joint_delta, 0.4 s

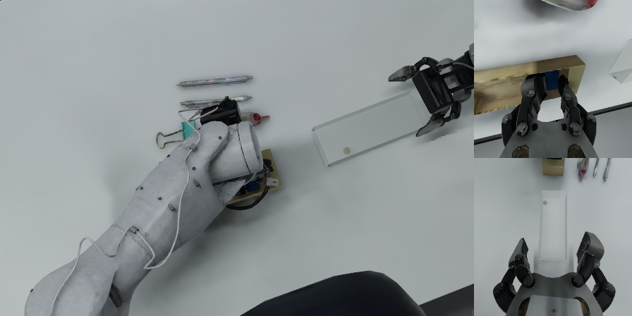R joints -2 -36 -38 -46 -90 -50 -74, 405 -362 86, -4 78 -62, 100 6 0, 101. L joints 21 -90 -2 -59 -7 47 -55, 396 -73 18, -2 -18 -98, -11 -98 18, 23. Camera 196 28 1259, 19 -7 -98, -35 -94 0

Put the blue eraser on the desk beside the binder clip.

R500500500500500500500501 L445552494434492512446489
